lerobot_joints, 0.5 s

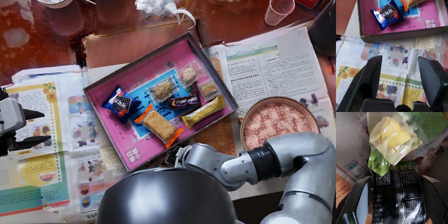R joints -60 -40 86 -41 -38 42 72, 137 -21 21, 1 21 -98, 53 83 18, 52. L joints -3 77 25 -3 -26 20 -90, 219 246 154, 18 -65 -74, -96 -28 2, 41. Camera 111 7 713, 21 -1 -98, -6 -100 0
{"right_j1.pos": -60.2, "right_j2.pos": -39.9, "right_j3.pos": 85.8, "right_j4.pos": -41.1, "right_j5.pos": -38.2, "right_j6.pos": 42.1, "right_j7.pos": 72.2, "right_grip.pos": 63, "left_j1.pos": -2.8, "left_j2.pos": 77.5, "left_j3.pos": 24.8, "left_j4.pos": -3.2, "left_j5.pos": -26.4, "left_j6.pos": 20.4, "left_j7.pos": -89.9, "left_grip.pos": 50}

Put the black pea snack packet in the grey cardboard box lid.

{"right_j1.pos": -60.9, "right_j2.pos": -40.2, "right_j3.pos": 85.7, "right_j4.pos": -43.4, "right_j5.pos": -38.7, "right_j6.pos": 43.6, "right_j7.pos": 73.5, "right_grip.pos": 57, "left_j1.pos": -2.8, "left_j2.pos": 77.5, "left_j3.pos": 24.8, "left_j4.pos": -3.2, "left_j5.pos": -26.4, "left_j6.pos": 20.4, "left_j7.pos": -89.9, "left_grip.pos": 50}
